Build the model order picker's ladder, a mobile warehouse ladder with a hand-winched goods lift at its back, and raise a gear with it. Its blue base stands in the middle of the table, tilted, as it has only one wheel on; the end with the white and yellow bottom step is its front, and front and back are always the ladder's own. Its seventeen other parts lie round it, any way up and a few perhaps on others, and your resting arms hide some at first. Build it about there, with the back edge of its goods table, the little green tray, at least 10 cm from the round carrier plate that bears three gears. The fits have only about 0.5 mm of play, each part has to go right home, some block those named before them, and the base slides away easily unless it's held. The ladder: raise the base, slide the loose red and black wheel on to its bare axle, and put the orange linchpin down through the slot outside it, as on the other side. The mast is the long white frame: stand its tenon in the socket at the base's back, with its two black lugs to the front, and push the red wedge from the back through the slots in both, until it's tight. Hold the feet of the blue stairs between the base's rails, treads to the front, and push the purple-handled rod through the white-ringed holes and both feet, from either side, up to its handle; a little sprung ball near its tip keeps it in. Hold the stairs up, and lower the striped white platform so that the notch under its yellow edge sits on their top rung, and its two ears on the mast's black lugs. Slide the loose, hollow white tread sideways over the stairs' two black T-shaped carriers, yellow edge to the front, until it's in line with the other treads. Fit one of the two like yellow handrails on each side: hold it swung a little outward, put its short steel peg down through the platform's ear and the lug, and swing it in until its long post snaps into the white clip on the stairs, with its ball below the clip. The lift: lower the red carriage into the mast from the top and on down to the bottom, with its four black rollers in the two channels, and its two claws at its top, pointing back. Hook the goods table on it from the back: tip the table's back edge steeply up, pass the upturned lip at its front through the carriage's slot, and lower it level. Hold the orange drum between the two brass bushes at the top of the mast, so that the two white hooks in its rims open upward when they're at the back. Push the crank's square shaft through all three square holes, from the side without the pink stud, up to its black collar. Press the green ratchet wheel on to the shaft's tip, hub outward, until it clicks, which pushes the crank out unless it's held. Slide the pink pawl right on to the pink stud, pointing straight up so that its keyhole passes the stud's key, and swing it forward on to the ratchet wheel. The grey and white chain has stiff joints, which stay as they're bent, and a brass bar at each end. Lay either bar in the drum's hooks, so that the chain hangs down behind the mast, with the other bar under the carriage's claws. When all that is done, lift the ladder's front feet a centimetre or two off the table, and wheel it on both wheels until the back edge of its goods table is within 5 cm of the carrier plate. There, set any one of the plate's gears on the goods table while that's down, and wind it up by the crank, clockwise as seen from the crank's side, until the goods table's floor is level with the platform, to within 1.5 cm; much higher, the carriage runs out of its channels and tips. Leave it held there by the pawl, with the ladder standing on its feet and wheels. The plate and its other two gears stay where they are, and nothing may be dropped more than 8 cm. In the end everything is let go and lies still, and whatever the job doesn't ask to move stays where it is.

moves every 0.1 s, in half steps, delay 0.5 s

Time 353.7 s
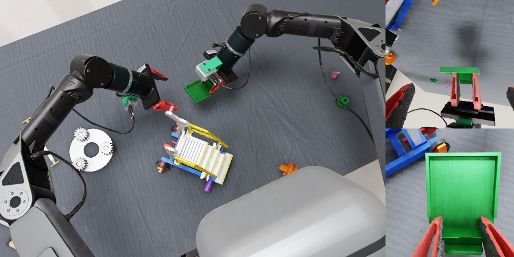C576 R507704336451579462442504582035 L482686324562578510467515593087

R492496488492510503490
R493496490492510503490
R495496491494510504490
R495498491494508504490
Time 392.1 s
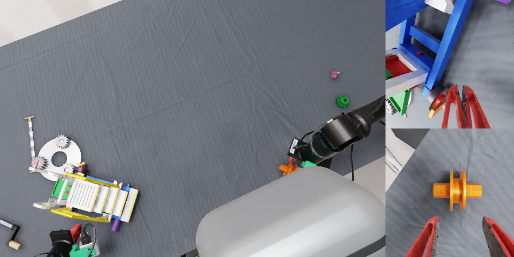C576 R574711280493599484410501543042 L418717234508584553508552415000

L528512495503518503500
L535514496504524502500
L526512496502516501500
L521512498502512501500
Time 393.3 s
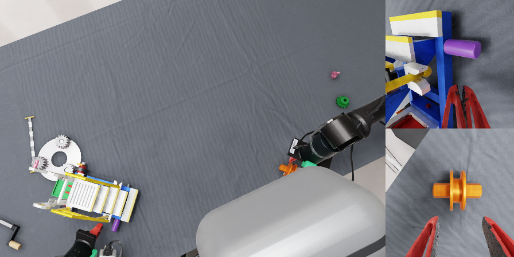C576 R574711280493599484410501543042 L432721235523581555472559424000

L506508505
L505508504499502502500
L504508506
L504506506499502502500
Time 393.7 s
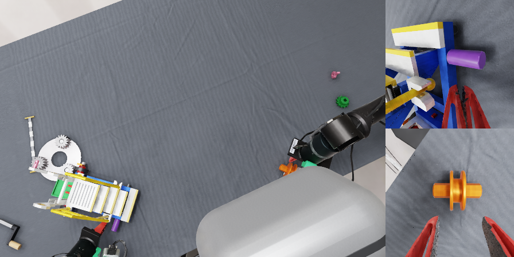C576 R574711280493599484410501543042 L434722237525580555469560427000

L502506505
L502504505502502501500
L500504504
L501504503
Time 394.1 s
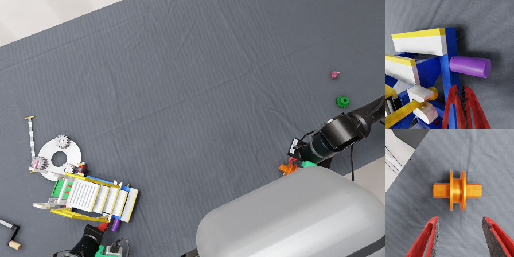C576 R574711280493599484410501543042 L435723238526580555468560427000

L501504503
L501504503499502502500
L499504502
L498504504
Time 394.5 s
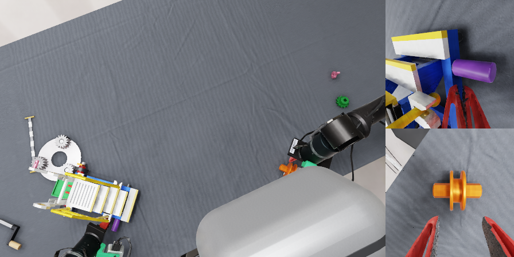C576 R574711280493599484410501543042 L436724239526580555466561428000

L500504504
L500504504500502500500
L500504504
L499504506
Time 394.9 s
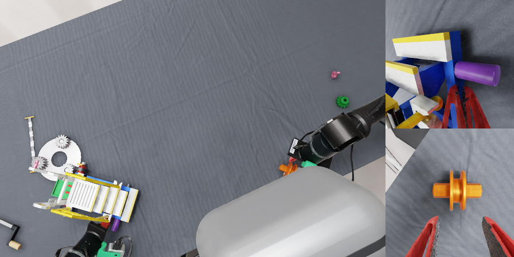C576 R574711280493599484410501543042 L437724240526579555466561428000

L501506507502502501500
L501504507
L501506507
L501506507
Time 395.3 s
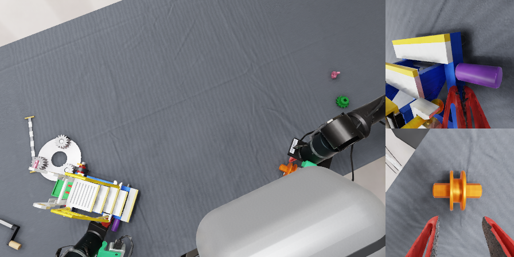C576 R574711280493599484410501543042 L437724240527580554465561428000

L501506507
L501506507
L501506507
L501506507
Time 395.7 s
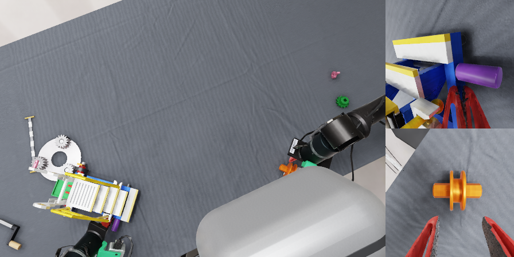C576 R574711280493599484410501543042 L437724240527579555465561429000

L501506507
L501506507
L501506507
L501506507
L501506507
L501506507
L501506507
L500506504504502500500
L499510497508502497500
L499510493509502495500
L498512490
L497510492
L498508495
L496508494
L496508494
L496508494
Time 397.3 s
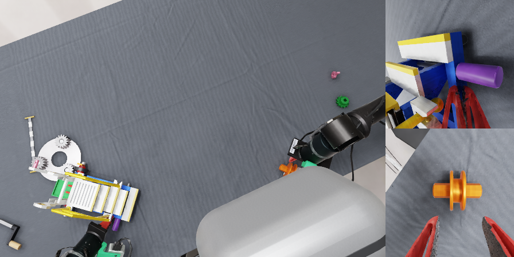C576 R574711280493599484410501543042 L437724241530575559466566434000

L496508494
L498508495
L499504497
L501504498
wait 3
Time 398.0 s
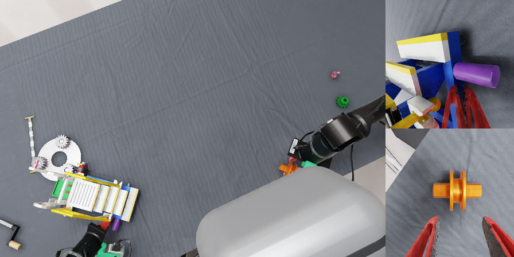C576 R574711280493599484410501543042 L437725240530575559466566433000

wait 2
L502502501
L508504506498496499500
L517506510498492499500
L526506516500490500500
L535504520500488500500
L536504518501492498500
L500500500500500500500
L500500500500500500500
L479496503499488502500
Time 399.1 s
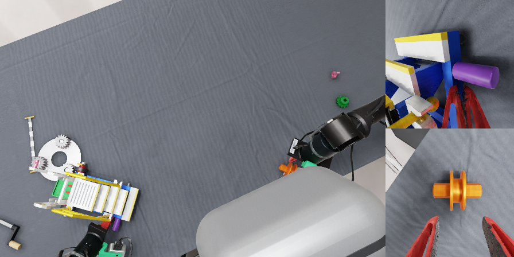C576 R574711280493599484410501543042 L438725241525576560470565430000

L498492505
L505492504
L501496503501500498500
L500500500
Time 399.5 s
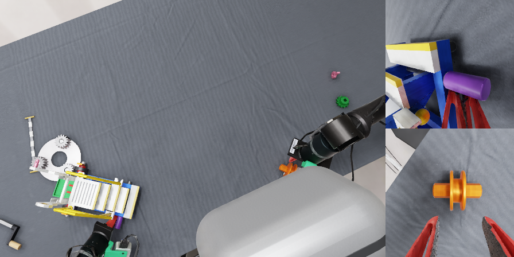C576 R574711280493599484410501543042 L437727240522578558472562427000

hold
L502494501
L503492503
L503492503
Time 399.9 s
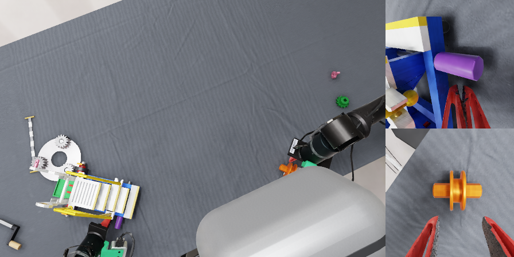C576 R574711280493599484410501543042 L435728240519579558473561426000

L503492503
L503492503
L503492503
L501494503
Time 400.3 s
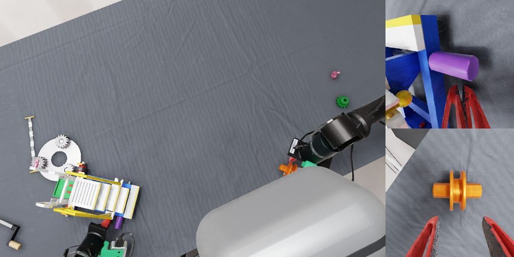C576 R574711280493599484410501543042 L435729239519579558473561425000

L502496501
hold
hold
hold
hold
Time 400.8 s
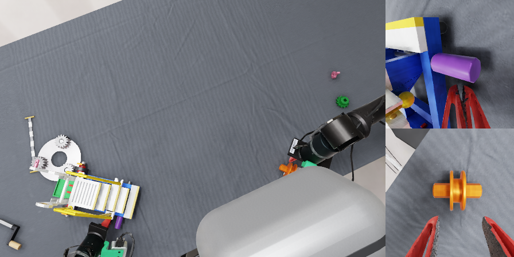C576 R574711280493599484410501543042 L435728240520579558473562426000

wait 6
L504496502
L509492504
L512490508
L512492508
L511494509
L510496511
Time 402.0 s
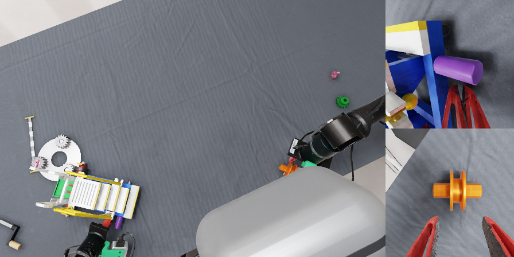C576 R574711280493599484410501543042 L436728240520579558473562426000

L511498509
L514498508500496500500
L517496510501494498500
L519496511
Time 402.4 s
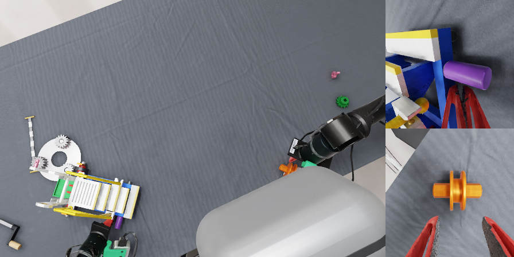C576 R574711280493599484410501543042 L438726240520579558473562426000

L524496515503498497500
L527494517503496497500
L529494518503496497500
L531494519503496497500
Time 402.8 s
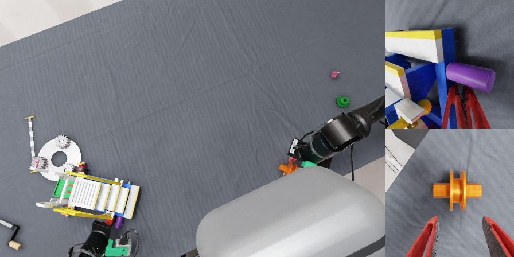C576 R574711280493599484410501543042 L438726241516580558476560424000

L533494519503494497500
L537494521503494497500
L538494522503494497500
L539494525504494495500
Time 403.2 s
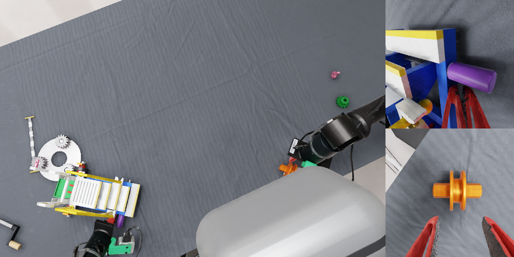C576 R574711280493599484410501543042 L440726242513580558479560423000

L541496525504492495500
L540496527503492497500
L542494528503492497500
L541494530504490495500
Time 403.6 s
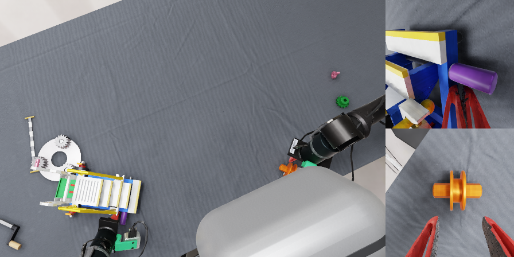C576 R574711280493599484410501543042 L442726244508580559485560421000

L540494532506490496500
L538494533506492496500
L532494526503496497500
L531494523503496497500
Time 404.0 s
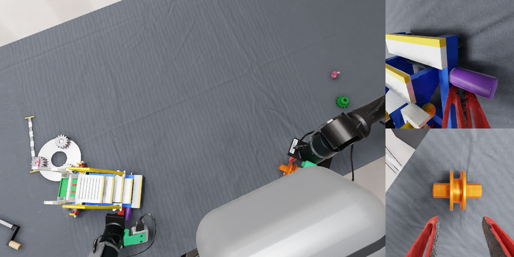C576 R574711280493599484410501543042 L446726247502580559492559420000

L530494525504494495500
L532494526504494495500
L528494520504500495500
L527494519504500495500
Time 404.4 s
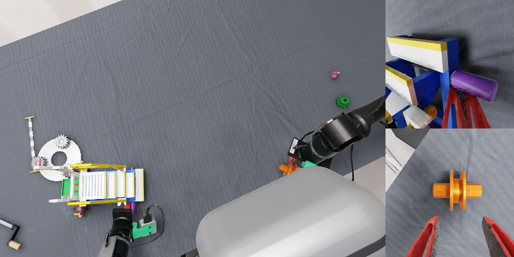C576 R574711280493599484410501543042 L450725250497580560498560420000

L525494518502498495500
L527496519502496495500
L527496519502496496500
L526496516
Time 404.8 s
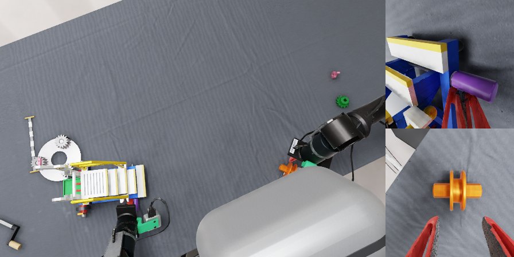C576 R574711280493599484410501543042 L452725253493579561502561421000

L526496516502500495500
L524498515502500495500
L525498513502500495500
L525498513502498495500
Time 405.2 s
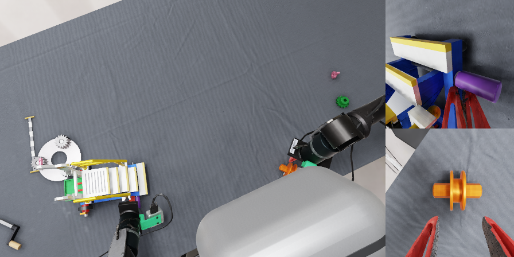C576 R574711280493599484410501543042 L453725255490579560506561421000

L523498513
L523500513
L521500512502500496500
L519500511
